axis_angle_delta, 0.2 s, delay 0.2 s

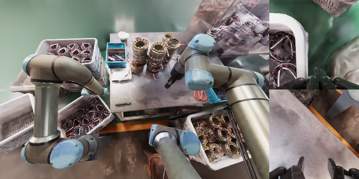R 341 -266 984, 0 -1 -100, -71 70 -1, 48. L 528 348 467, -4 -3 -100, 61 -79 0, 0. Camera 73 7 1496, 42 -8 -90, -7 -100 5

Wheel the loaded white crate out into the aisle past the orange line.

right position: 0.0 0.0 0.0; gripper: 4.9
left position: -0.2 0.5 -2.9; rotation: -0.18 0.96 0.24 0.1
